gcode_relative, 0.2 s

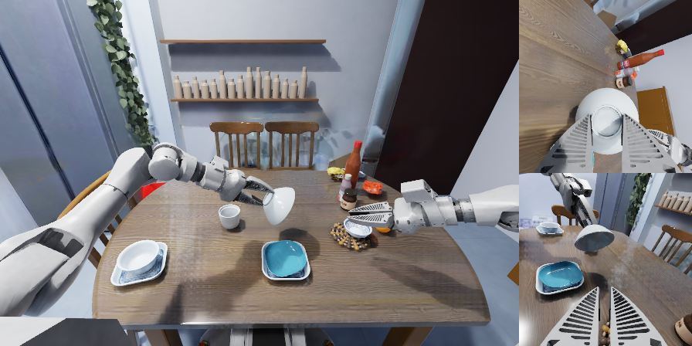R 278 -271 163, 48 74 -47, 87 -44 20, 16. L 351 7 187, 33 -77 -55, -4 -59 81, 52. Base. Camera -242 24 592, 88 0 -47, 0 -100 0

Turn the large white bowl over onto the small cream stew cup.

T1 G91 G1 X8.5 Y-21.2 Z-10.2 A-8.7 B-1.7 C-0.4 S4.8
T2 G91 G1 X2.6 Y12.5 Z-1.7 A7.4 B0.3 C-2.0 S10.4
